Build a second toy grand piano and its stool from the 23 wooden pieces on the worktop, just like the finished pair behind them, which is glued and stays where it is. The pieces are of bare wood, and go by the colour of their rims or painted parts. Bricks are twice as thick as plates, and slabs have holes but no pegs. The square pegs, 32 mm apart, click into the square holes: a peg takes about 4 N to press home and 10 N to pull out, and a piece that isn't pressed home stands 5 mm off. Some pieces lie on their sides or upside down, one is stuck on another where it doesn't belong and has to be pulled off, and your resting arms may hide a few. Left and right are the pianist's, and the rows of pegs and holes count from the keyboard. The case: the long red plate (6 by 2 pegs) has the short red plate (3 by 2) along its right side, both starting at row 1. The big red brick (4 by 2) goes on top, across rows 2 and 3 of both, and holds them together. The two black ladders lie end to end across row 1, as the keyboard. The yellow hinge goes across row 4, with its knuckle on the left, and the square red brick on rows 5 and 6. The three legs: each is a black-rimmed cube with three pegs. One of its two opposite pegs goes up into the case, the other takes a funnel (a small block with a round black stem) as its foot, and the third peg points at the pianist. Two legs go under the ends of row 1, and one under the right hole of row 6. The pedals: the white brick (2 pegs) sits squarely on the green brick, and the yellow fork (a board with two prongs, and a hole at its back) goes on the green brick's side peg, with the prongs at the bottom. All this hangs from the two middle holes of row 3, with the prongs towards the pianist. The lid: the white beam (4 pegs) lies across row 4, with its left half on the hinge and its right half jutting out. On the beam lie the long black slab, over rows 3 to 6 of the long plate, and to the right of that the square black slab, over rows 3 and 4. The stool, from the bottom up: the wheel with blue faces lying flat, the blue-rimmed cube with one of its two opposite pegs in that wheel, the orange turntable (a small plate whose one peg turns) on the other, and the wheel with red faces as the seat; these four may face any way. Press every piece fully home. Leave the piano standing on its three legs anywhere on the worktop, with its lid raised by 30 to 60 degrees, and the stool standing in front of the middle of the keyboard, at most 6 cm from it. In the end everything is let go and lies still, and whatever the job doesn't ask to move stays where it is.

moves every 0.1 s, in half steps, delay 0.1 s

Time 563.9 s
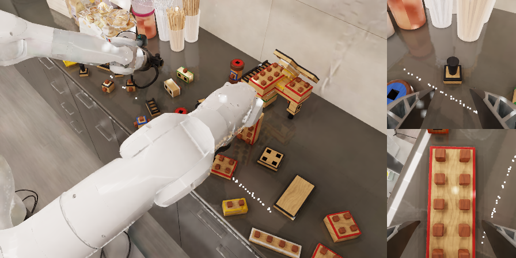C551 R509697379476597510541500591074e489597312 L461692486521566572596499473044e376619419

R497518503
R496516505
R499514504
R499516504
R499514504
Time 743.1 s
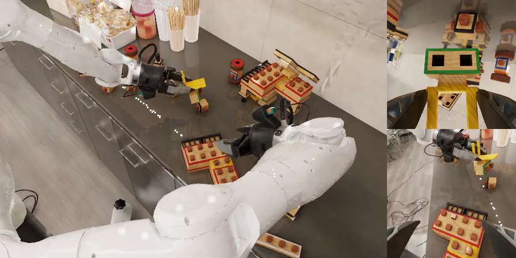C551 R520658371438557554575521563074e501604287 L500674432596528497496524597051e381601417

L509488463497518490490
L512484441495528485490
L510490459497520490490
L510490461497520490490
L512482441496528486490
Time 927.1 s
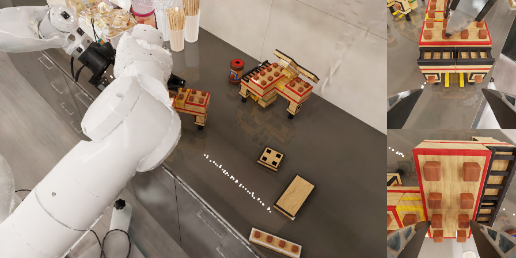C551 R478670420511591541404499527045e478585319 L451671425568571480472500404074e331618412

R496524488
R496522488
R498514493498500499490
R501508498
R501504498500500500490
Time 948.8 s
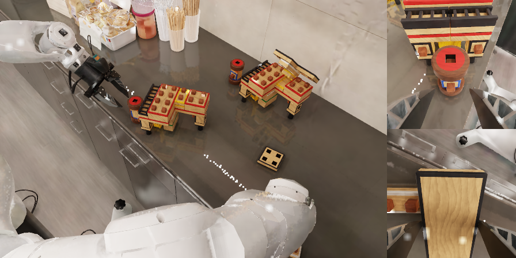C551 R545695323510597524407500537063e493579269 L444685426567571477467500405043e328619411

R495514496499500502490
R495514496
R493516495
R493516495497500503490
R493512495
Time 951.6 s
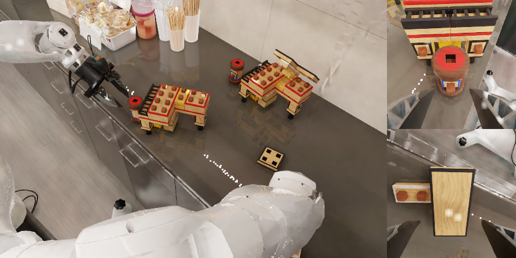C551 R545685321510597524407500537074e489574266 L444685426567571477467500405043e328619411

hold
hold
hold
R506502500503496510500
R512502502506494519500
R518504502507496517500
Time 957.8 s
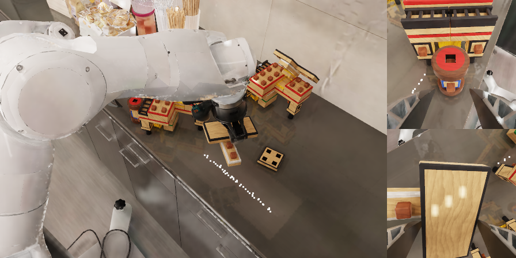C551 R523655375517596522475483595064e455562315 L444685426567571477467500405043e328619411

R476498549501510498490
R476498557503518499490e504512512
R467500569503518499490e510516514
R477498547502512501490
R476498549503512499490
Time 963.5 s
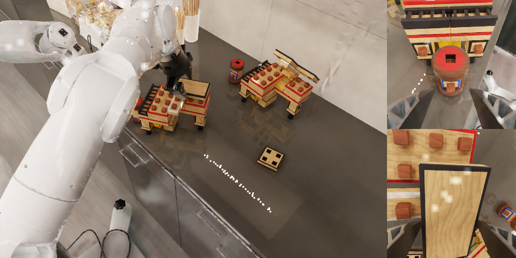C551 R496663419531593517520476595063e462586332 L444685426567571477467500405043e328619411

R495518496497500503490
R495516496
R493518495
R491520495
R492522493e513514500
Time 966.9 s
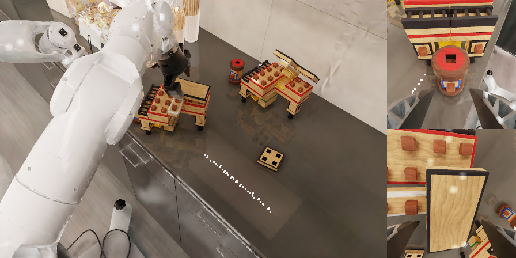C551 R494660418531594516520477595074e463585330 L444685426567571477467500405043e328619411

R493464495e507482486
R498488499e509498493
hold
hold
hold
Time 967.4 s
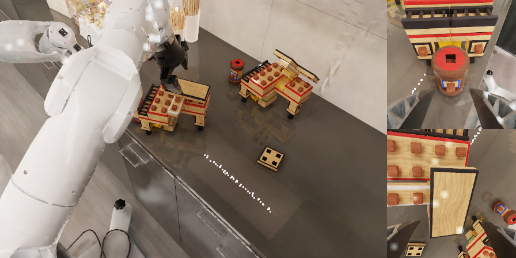C551 R493654417531593517520476595074e464582328 L444685426567571477467500405043e328619411

hold
R498506506505500515460
R492514512509500529460
R494516517511502534460
R489516519511500536460
R496510511505500521472
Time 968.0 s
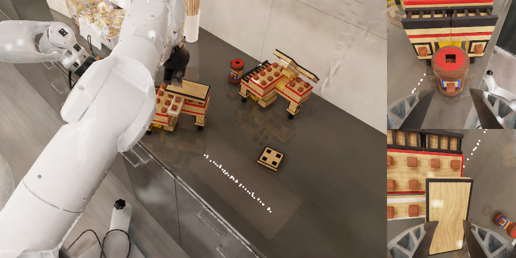C551 R491657420513597523525474593020e469585327 L444685426567571477467500405043e328619411

R501506504502502505490
R497506503
R497506501
R500506500
R500508500
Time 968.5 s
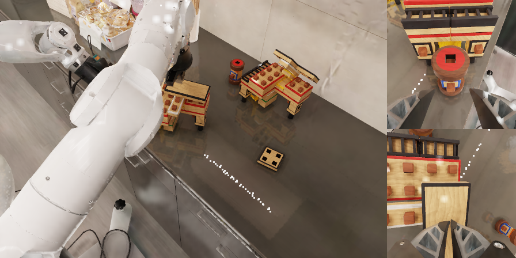C551 R491658420507597525527474593000e471588327 L444685426567571477467500405043e328619411

R500508500
R500508500
R500510500
R501512498
R503510499
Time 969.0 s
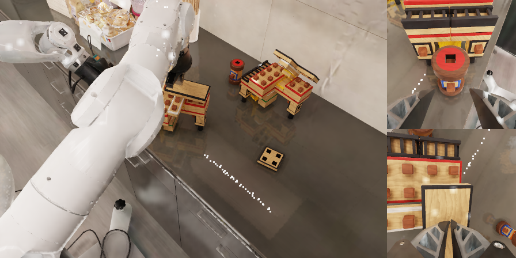C551 R490660421507597525527474593000e471589327 L444685426567571477467500405043e328619411

R503510499
R501510498
R499512496497498501500
R498514493
R498518493
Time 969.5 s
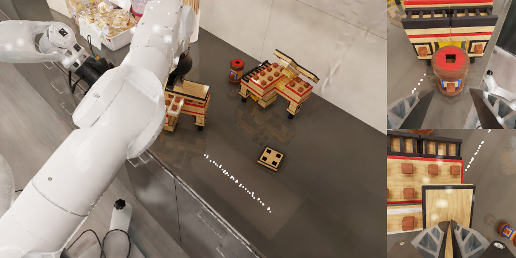C551 R490661421507597525526474593000e472589327 L444685426567571477467500405043e328619411

R496522492496500501500
R497524490494500500500
R497526490494500500500
R497524490
R497522490
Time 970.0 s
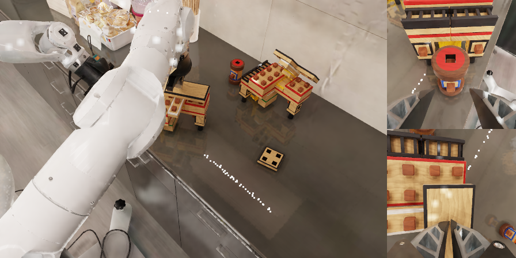C551 R490663421506597525527475593000e472590327 L444685426567571477467500405043e328619411

R498522489
R498522489494498500500
R498522489494498500500
R500514494496500501500
R503508497500500500500
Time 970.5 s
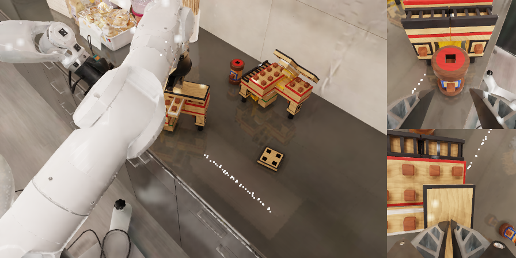C551 R490663420507597524527475593000e471589327 L444685426567571477467500405043e328619411

R504492499
R505478498501500498500
R506446502
R501420503
R500444506
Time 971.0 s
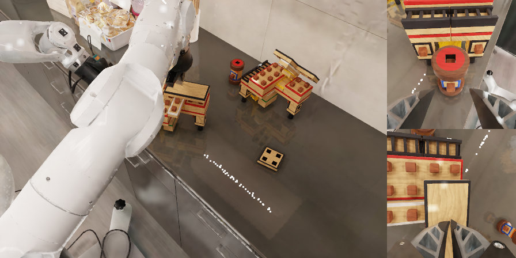C551 R491656420507597524527475593000e471588327 L444685426567571477467500405043e328619411

R498482506
hold
hold
R520500486501512503540
R542500472505526504540
R559498464507534505540
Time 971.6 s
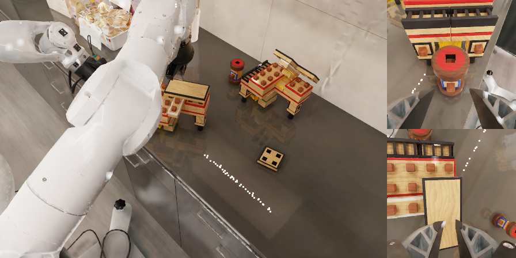C551 R493652419508596526533473590021e471586325 L444685426567571477467500405043e328619411

R557498459506534506540
R536500475503520503530
R538498475504520501515
R550500467507530505500
R542498472505522504500
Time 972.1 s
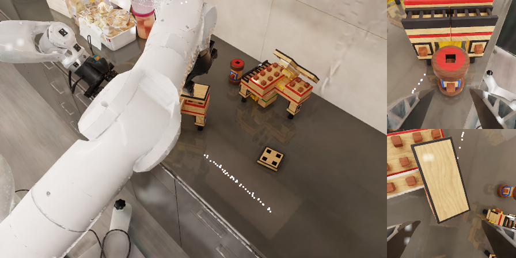C551 R506652411511595528557471577074e478583317 L444685426567571477467500405043e328619411

R536500475505522504500
R547500468509530505500
R541496474505520504500
R536498475505520504500e525510471
R549498469509530505500e531512460
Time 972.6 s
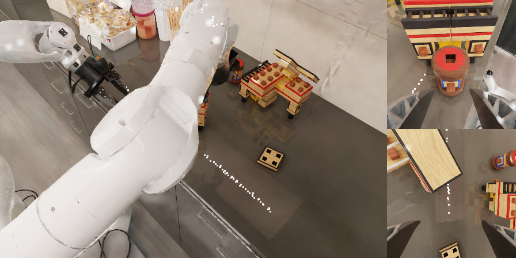C551 R517651403513594530573470561074e484582308 L444685426567571477467500405043e328619411

R536502475506522506500
R531502477506520506500
R547500468508530507500
R539500473505522504500
R533504478507520505500
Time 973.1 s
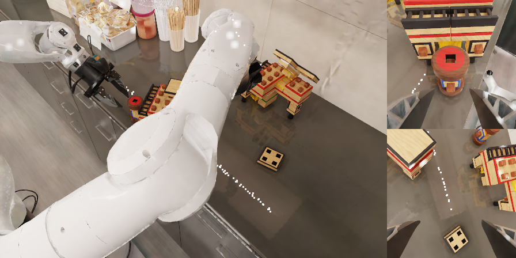C551 R528651396516593533587471540074e490584300 L444685426567571477467500405043e328619411

R547506468510530508500
R540506472506522506500
R531516479506520506500
R543528473510530508500
R534524476506520506500
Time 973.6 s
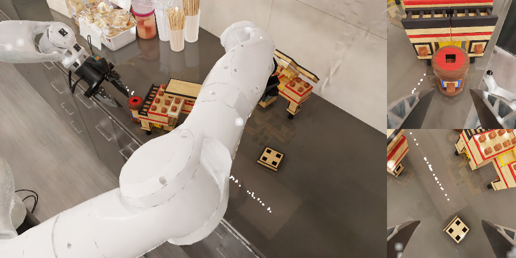C551 R538654389519592535595474517074e494588294 L444685426567571477467500405043e328619411

R521534484506520506500
R527546484510530508500
R519540481506520506500e509514486
R513540488508518507500e507512487
R527550484510528508500
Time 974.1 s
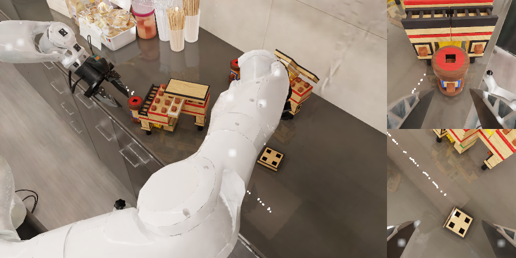C551 R545663385521590538598479495074e498594289 L444685426567571477467500405043e328619411

R517546483504520508500
R513544488506520506500
R521550488512528508500
R514546484506520508500e505512493
R512538491506518506500e501504498
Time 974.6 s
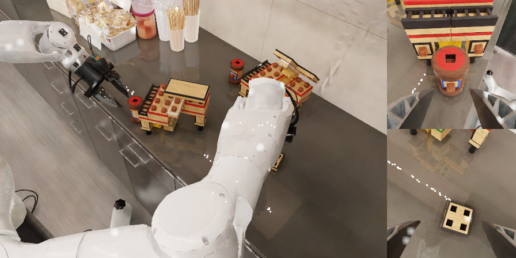C551 R550675381523589540595488472074e501602285 L444685426567571477467500405043e328619411

R520536490509522505500
R519546483508520507500
R510526491503510503500
R506518494503508503500
R510518495505512504500
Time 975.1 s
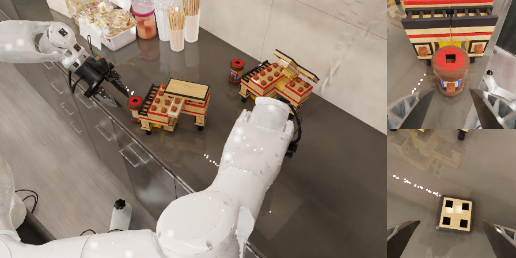C551 R554683379525588541591494458074e502605284 L444685426567571477467500405043e328619411

R512522491505512504500e499498502
R510516495503508503500e499494504
R512512491500506500500
R508512496502508501500
R506514496503508503500
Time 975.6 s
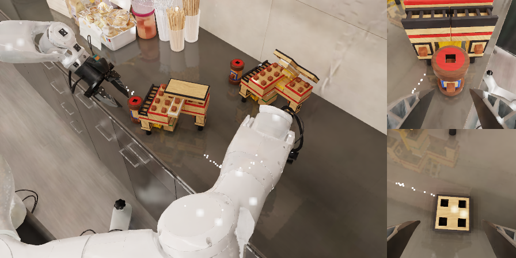C551 R556687378526587542587498451074e502606284 L444685426567571477467500405043e328619411

R506514496503506503500
R508508494
R505502498
hold
hold
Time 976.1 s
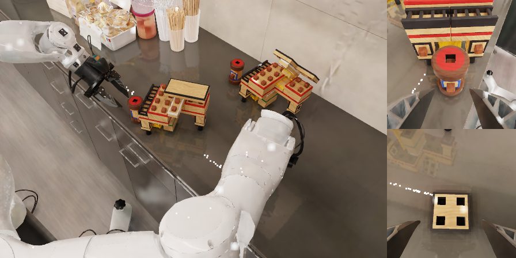C551 R556689377526587542585500448074e502608284 L444685426567571477467500405043e328619411

hold
R506518506
R509534510
R505538510
R506528506
R504522506
R503518503
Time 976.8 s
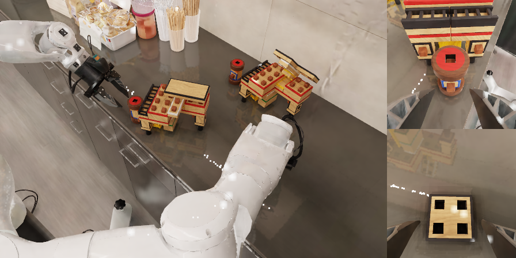C551 R558696380526587543585500447074e502612288 L444685426567571477467500405043e328619411

R503518503
R503516503
R503516503
R503516503
R503514503
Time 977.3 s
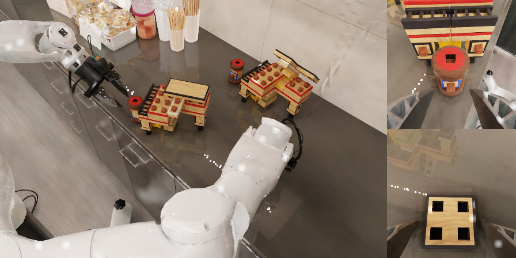C551 R559700381526587543585500447074e502614290 L444685426567571477467500405043e328619411

R502508501500500500460
R500502500500500500460
R498502499500500500460
R498502499500500500460
R500502500500500500460
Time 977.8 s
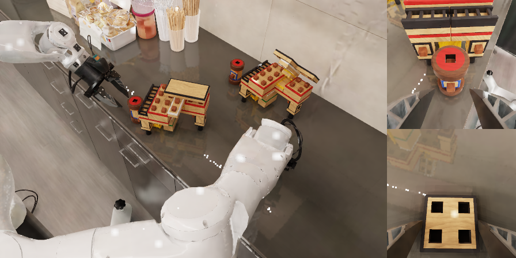C551 R559701381526586543585500447063e501615291 L444685426567571477467500405043e328619411

R501500498
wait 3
R498478499 L506476500503504497532
R498456499504500501490 L511452498506506494532
R480434514518496510490 L520424497512510489518
R459428526529492519490 L522412493515512488500
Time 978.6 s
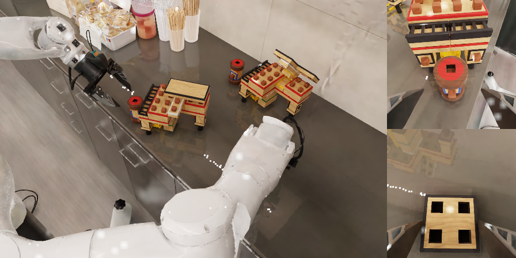C551 R558696381524586545585503448063e502613288 L445678425568570477464504407073e328619411

R454438528528492516490 L521414495513510488500
R455452525525494513490 L518426496512510489500
R453458526523494514490 L517430495512508491500
R471474515512496508490 L512456496506506496500
R473472518514496507490 L512458496508506494500
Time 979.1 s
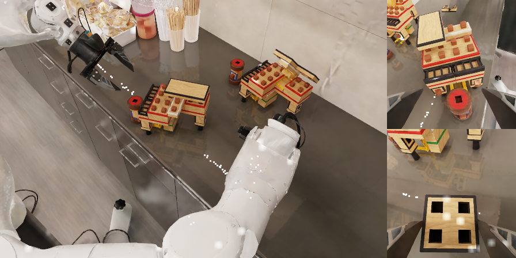C551 R548684386510577563586525455063e503610278 L450659424572566478457517411074e328617411

R462464523521496512490 L516442497511508493500
R456460523523494514490 L520426492512510491500
R469476515512496508490e502514484 L513458498506504494500
R471476515512498508490e502516482 L523464495508504494500
R459466521521496512490 L538454488511508493500
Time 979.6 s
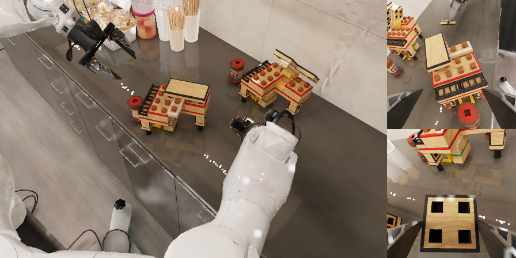C551 R539677390502568574584539462063e503612273 L453647423574563479454526415074e331615412

R454462522523494514490 L546442484512510489500
R454464522521494514490 L554466485512508491500e540506518
R453462524523494512490 L565484483513508492500e548510521
R452462521523494514490 L570492476512508491500
R455464520523494514490 L569492478512508489500
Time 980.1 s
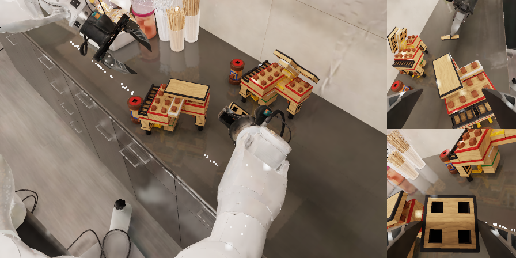C551 R528667396491551585580555475063e503614269 L467638419577560480450539423074e340615416

R454460522523494514490 L567498477512508491500
R454462522521494514490 L567502479511508493500
R450458523524492515490 L567504479511508493500
R445456523526492518490e499528496 L564504480511508493500
R457466519521496514490e499526497 L548504483508506494500
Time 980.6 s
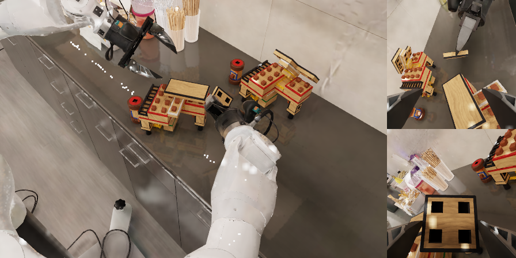C551 R516657401480530593572569493063e503617268 L485637413581556481448551431074e353615419

R457462521521496514490 L522504493
R457462521521494514490 L504502499
R457466519519494511490
R473480512513496507490
R475482510511496506490
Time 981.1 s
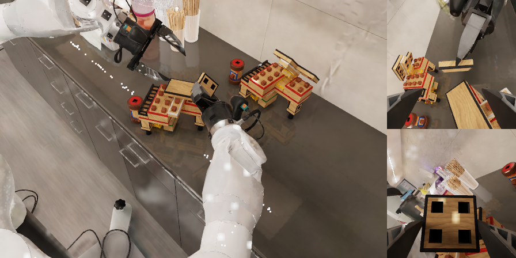C551 R506649406475511596564576508063e503622268 L489637412581555481448554433074e358615420

R477478511512496508490
R477480511510496508490
R481486510507498505490
R482486509508498503490
R485486507508498503490
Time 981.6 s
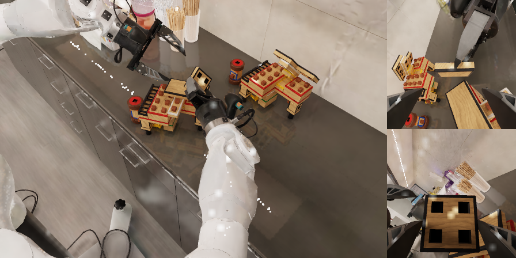C551 R502646408472503596560579515063e503624270 L489638412581555481448554434074e358615420

R487488506507498505490
R485486507507498505490
R485488505505498504490
R490490505
R495494502
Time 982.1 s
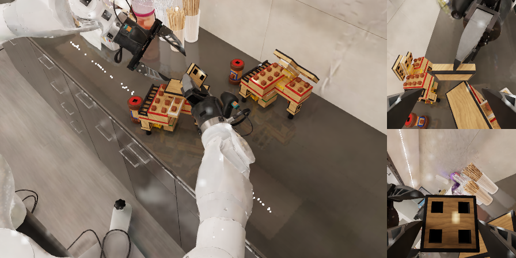C551 R499644409471498596557580519063e503625270 L489638412581555481448554434074e358615420

R497496503e498510499
R499496502
hold
hold
hold
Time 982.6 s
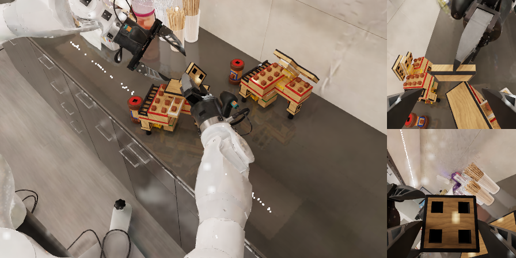C551 R499643409471497596557580520063e503626271 L489638412581555481448554434074e358615420

hold
hold
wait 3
L518512496
L534524493
L524518493
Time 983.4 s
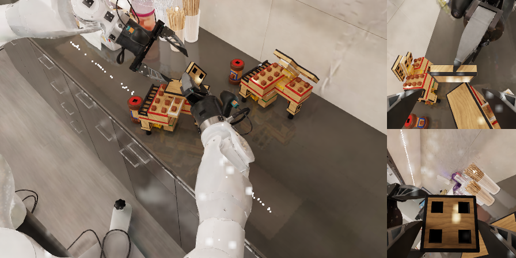C551 R499643409471497596557580520063e503626271 L492639411581555481448554434074e359615420

L518512496
L524512498
L524516493
L518512496
L511508498502500501500
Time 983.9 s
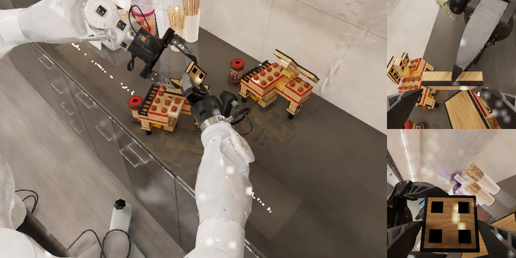C551 R499643409471497596557580520063e503626271 L498643410581555481448554434074e365617420

L511506500
L511506500
L511506500
L511508498
L513506498
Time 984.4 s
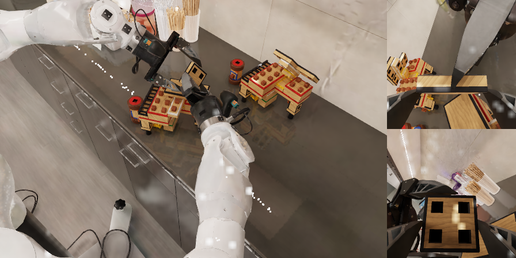C551 R499643409471497596557580520063e503626271 L501645409581555481448554434074e368617420

L509504499
L504502501500500500460
L499500502500500500460
L500500500500500500460
L500500500500500500460
